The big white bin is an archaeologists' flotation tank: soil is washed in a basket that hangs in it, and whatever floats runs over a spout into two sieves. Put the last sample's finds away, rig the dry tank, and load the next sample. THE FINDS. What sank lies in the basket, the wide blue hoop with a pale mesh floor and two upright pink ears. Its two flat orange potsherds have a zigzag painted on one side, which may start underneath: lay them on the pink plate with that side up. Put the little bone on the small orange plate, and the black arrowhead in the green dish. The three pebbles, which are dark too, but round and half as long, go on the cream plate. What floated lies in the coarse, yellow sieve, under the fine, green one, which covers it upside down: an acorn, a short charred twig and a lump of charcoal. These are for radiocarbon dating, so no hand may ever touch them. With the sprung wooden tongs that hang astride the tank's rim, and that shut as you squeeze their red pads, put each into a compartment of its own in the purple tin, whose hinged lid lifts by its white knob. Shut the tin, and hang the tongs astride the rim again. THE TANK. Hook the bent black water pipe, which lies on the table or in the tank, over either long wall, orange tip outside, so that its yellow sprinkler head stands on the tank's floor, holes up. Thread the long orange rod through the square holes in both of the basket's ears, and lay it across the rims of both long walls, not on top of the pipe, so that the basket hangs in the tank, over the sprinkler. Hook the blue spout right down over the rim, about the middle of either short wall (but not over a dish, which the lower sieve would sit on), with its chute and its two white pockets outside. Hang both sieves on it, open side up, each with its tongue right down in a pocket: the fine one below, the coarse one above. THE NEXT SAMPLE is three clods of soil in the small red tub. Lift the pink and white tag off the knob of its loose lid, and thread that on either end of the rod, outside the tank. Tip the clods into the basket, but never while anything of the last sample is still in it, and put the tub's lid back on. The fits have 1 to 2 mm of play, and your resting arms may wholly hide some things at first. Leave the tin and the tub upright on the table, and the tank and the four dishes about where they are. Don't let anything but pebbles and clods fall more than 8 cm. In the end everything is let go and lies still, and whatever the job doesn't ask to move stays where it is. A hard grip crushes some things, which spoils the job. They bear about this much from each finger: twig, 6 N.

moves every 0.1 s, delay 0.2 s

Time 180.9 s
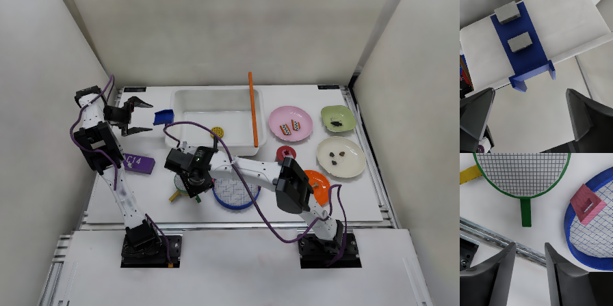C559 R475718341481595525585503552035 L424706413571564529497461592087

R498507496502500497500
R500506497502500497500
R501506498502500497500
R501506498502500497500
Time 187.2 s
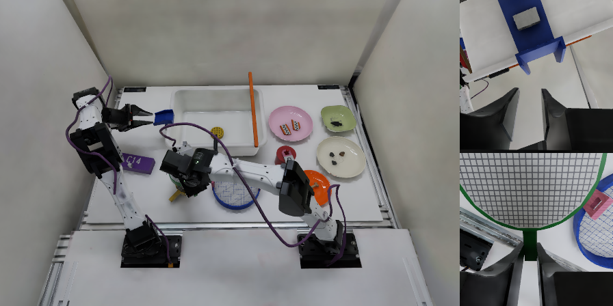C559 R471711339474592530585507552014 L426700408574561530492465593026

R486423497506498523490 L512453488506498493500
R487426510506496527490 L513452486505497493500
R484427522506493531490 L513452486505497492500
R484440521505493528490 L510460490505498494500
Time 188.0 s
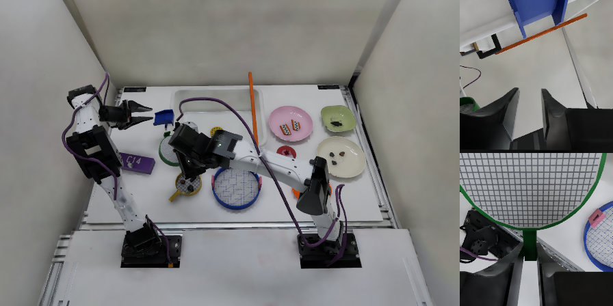C559 R467687345449580532579529554014 L430688404577555533486463592026

R480453533507486531490 L510461489505498494500
R482452528508487530490 L509464489505498494500
R482449531509486531490 L510463488505498494500
R482447533509485532490 L510462488505499494500
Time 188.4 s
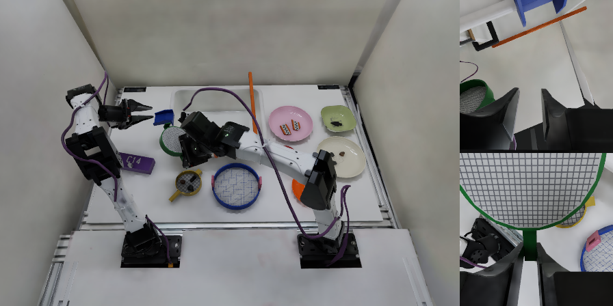C559 R466689356437573527572541557014 L432684402578552534484464592026

R483447526509485530490 L509465490504499494500
R483449528510485531490 L509464489504499494500
R484455531510485531490 L510463488504498494500
R485462525509485527490 L509464489505499495500
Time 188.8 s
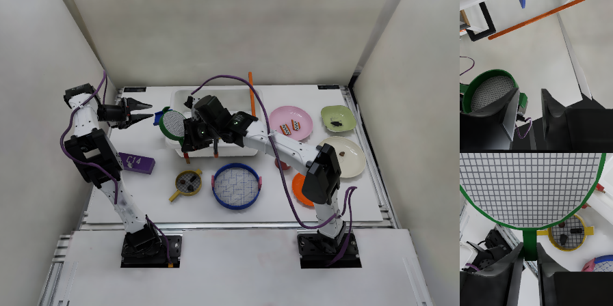C559 R464683368423559524560553560014 L433680401579550535482464592026

R484465528509485527490 L510464488505499495500
R485468532509484527490 L509466489505499494500
R485467526509485525490 L508470491504499495500
R486459529510485528490 L509468489504499494500
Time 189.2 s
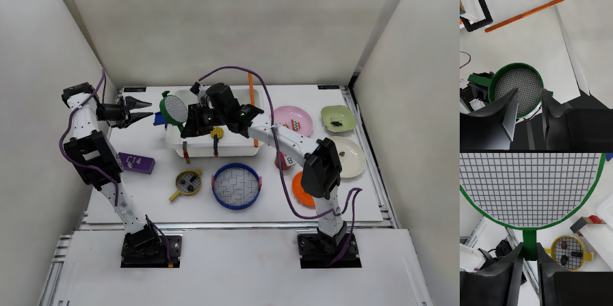C559 R463679378412544519545562564014 L434675399580548536480464591026

R487449531512485531490 L510466488504499494500
R488443525513486530490 L510467488504499494500
R490447517513487526490 L513460485505498493500
R494452508512489521490 L515456483505498492500
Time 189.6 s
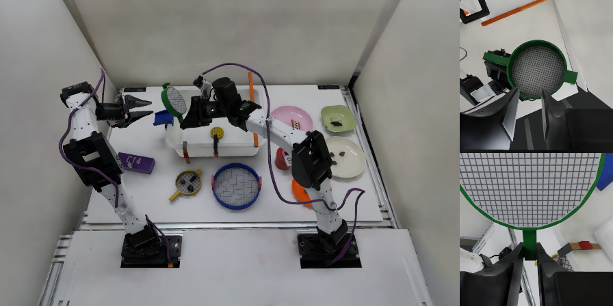C559 R460681390405529512530569566014 L435672398581546537478465591026

R494454504511490519490 L516454483505498491500
R494457499511491516490 L514459486505499493500
R496462497511492513490 L515467489504500493500
R498466494510494511490 L516473492503500493500
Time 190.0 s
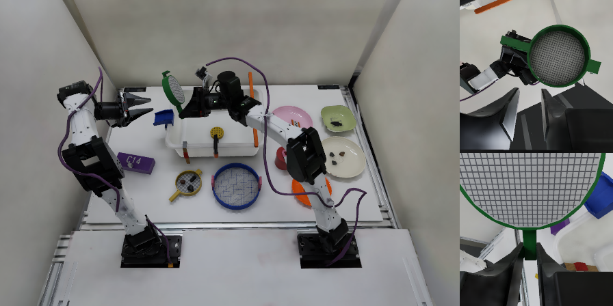C559 R459677397402517508518572567014 L437665395581542540474464590026

R499468494510495510490 L518479495503501494500
R499469494510495509490 L519481496504501496500
R499471494510495508490 L517481498506501497500
R500473495509496507490 L516483499507501497500
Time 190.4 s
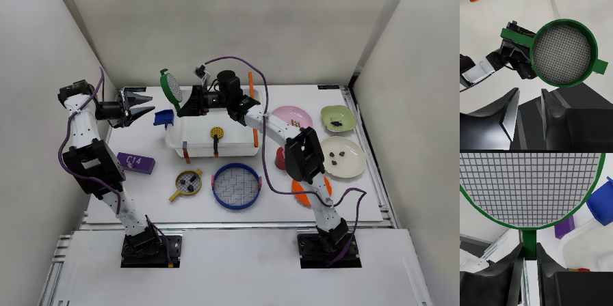C559 R458675397401513506514572568014 L440662394583540539472468591026

R500475497509497507490 L515483500507501498500
R500479499507499505490 L514484500507501498500
R501484500506500504490 L513483500507501498500
R501488500504501502490 L510482498507501498500
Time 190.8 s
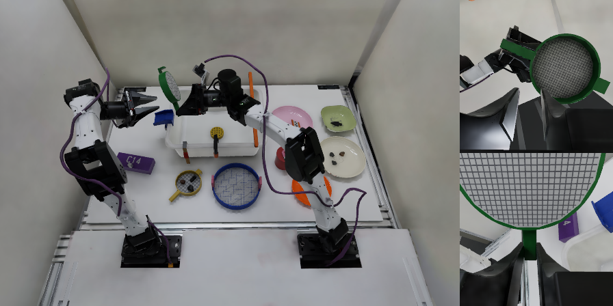C559 R457671395400509502508569572014 L443663395583539539472469591026

R502492500 L508481496507501498500
R502494500 L507481495507501498500
R502495500 L507481494507501498500
R502495500 L507481494507501499500
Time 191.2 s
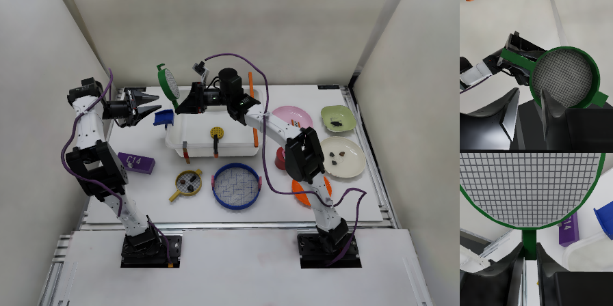C559 R457669396400506502506567574014 L444663396583539540471469591026

R502495500 L507482495507501499500
R501497500 L505488497505501499500
L502495500
R500503500 L500502501
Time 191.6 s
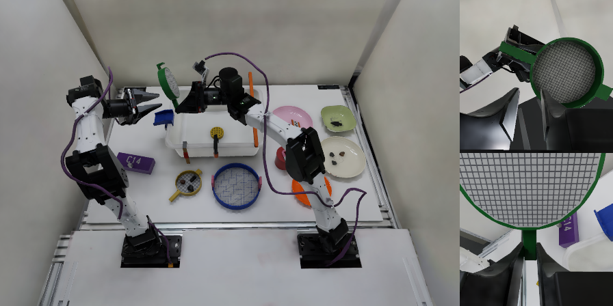C559 R457668395400505502505566575014 L446659394583537541472464589026

R500505501 L499504502
R500506501 L499504502
R500505501 L499503502
R500505501 L499503501
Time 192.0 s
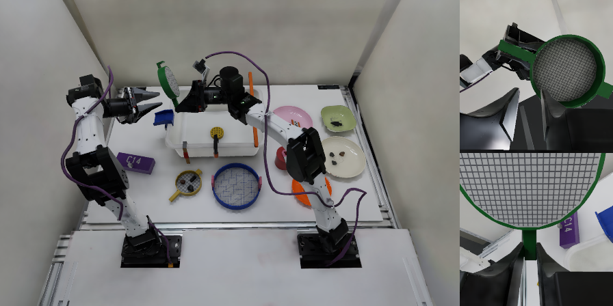C559 R457667395400505502505566575014 L447658394584535542472462588026

R500505500 L499503501
R500504501 L499503501
R500503500 L499503501
R500504500 L499503501
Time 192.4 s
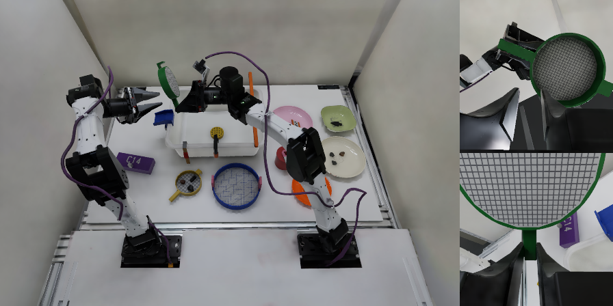C559 R457667395400505503506566575014 L447658394584535542472463588026

R500503500 L499503501
R500503500 L499503501
R500503500 L499503501
R500503500 L499502501
R500503500
R500503500
R500503500
hold
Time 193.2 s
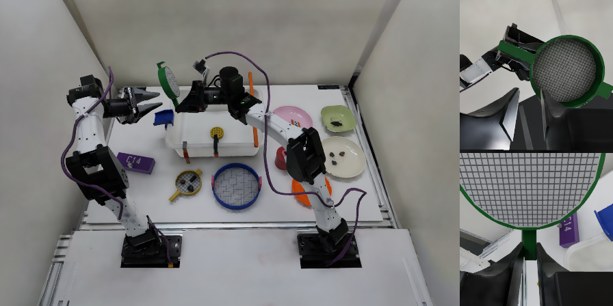C559 R457667395400506503506566575014 L447658394584535541472463589026

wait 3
L507503503
L512505505502500500500
L516507507
L517503506504500501500
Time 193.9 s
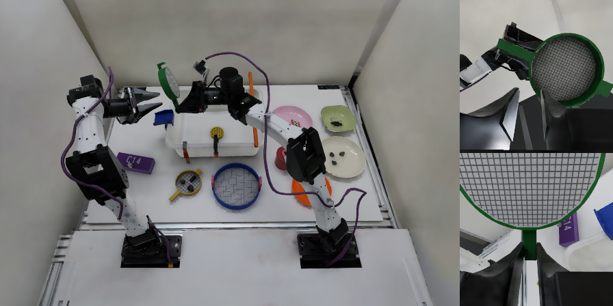C559 R458668395400506503506566574014 L447659395584535541471464589026

L514494505506500502500
L512490503507499502500
L510491503506499502500
L511494502505499502500
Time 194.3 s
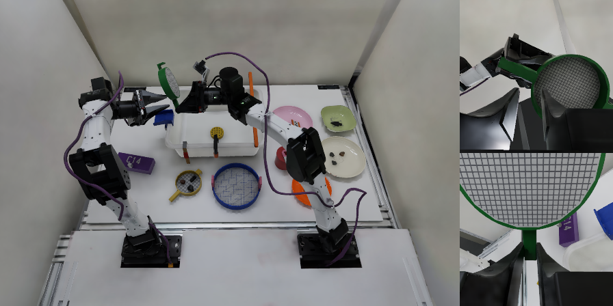C559 R458668395400506503506567574014 L451663397585534540472466590026

L511495503505499502500
L509495502504499503500
L506493501504499503500
L504491500505499503500
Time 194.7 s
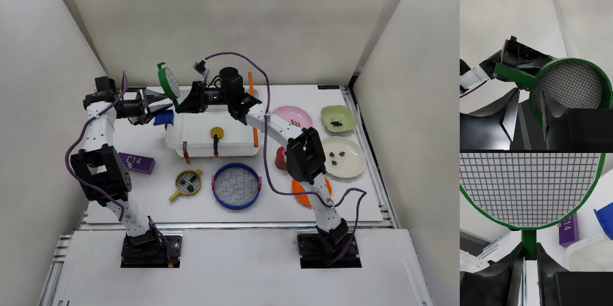C559 R458668395400506503506567574014 L454664398585534540472465590026

L503490499505499502500
L503490498505499502500
L503491497505499502500
L503492497504500502500
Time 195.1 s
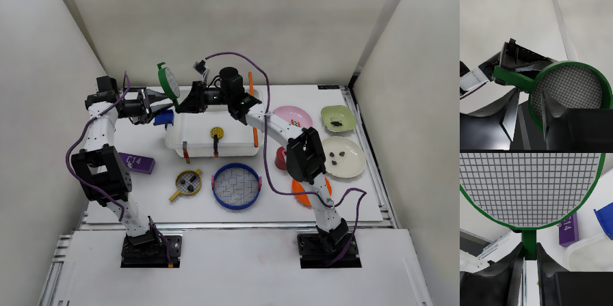C559 R458668395400506503506567574014 L454664399585534540472465589026

L502495498
hold
L499501502
hold
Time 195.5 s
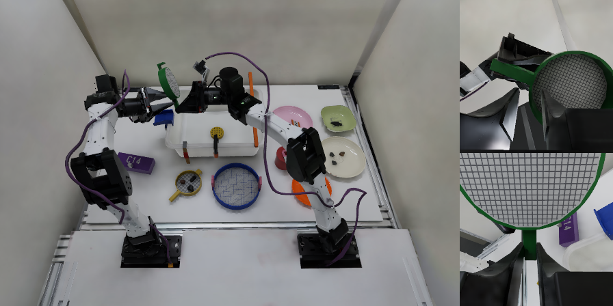C559 R458668395400506503506567574014 L455662398584534542472461588026

hold
L500500501500500500474
L500500501500500500474
L500500501500500500485
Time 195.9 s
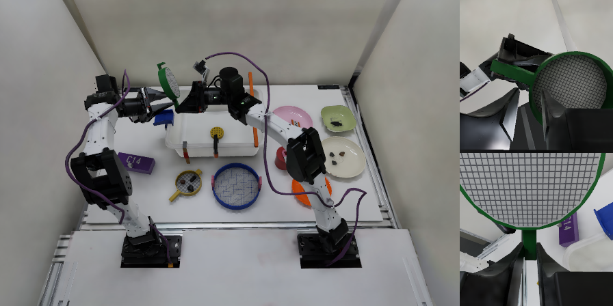C559 R458668395400506503506567574014 L455662398584534542472461588021

hold
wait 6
R499500500500500500526
R499500500500500500526
R499500500499500500523
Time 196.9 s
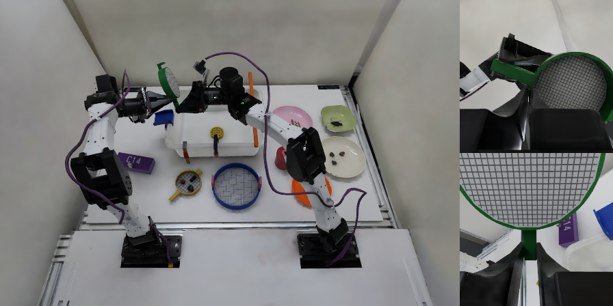C559 R458668395400506503506566575015 L455662398584534542472462588003

hold
hold
hold
hold
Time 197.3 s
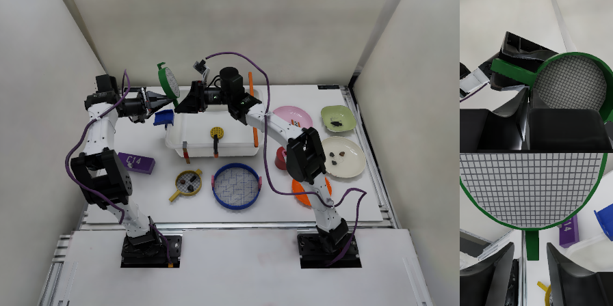C559 R458667395400505503506566575039 L455662398584535542472462588003

R514500498500500499500
R529498496501500499500
R534497496
R533488498504500500500 L498501498502500504498
R525481499506500501500 L495502496504500509498
R525485500506503499500 L491505492507499515498
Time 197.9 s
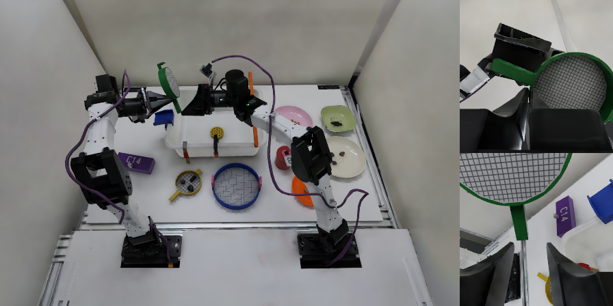C559 R464671396401509505510570571039 L455662399584535542472461588003

R529493502503505496500 L488510489507499520498
R534499505501508493500 L483515486507499523498
R538500508500510491500 L481513483508500525498
R541503510500512489500 L477511482509501526498
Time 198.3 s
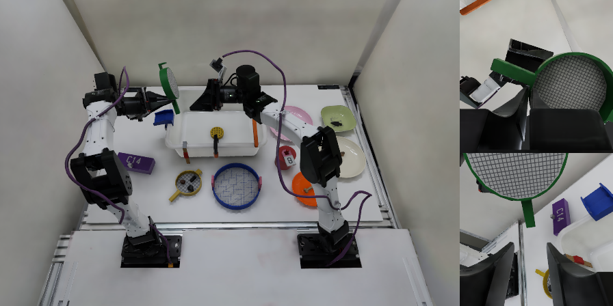C559 R472667397401509509512567573039 L454663398580542544478453585003

R541507509499513488500 L477511480509502527498
R540511506498512488500 L476511478510503527498
R541513504497512487500 L475511477509503527498
R542515503497512487500 L473511477509504527498
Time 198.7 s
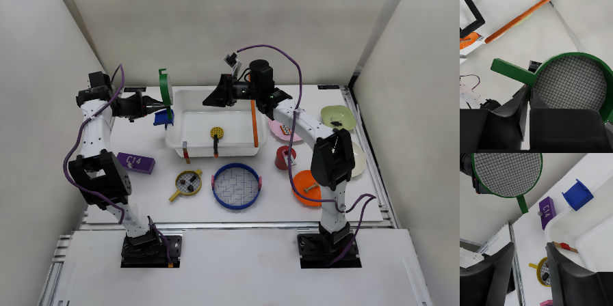C559 R483665401403516520525565572039 L449668396570555546491443582003

R543516501497512486500 L472512478509505528498
R544516498497511486500 L470513480509505528498
R544516496497511486500 L469513480509506528498
R545517494496510485500 L467514480508506528498
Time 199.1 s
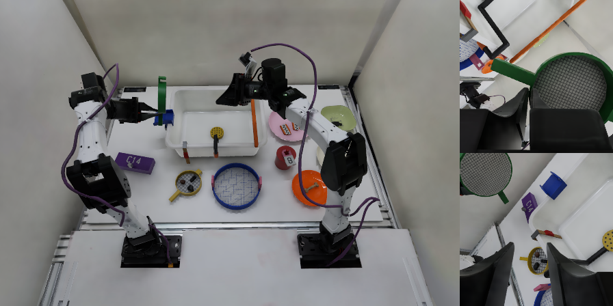C559 R495666404409526531540563566039 L442672392558566548509437577003

R546519492496510485500 L466515480507506528498
R546520490495509485500 L464518481506507529498
R547523487495509485500 L463521482505507529498
R547523484494509484500 L461524483504507528498
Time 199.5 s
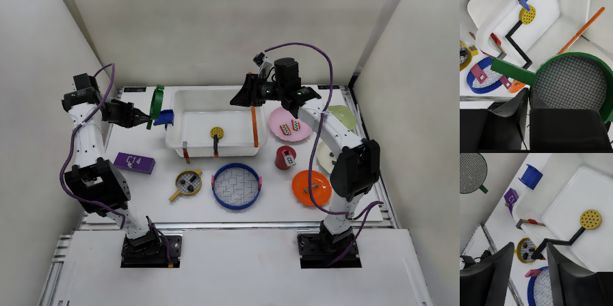C559 R508668404416536540554559560039 L434675389544574551529435570003

R548523482494508484500 L460526485504507528498
R538520484495506486500 L466520488503506523498
R539521482494506486500 L466519491504506523498
R540523479493506486500 L465518493504506523498
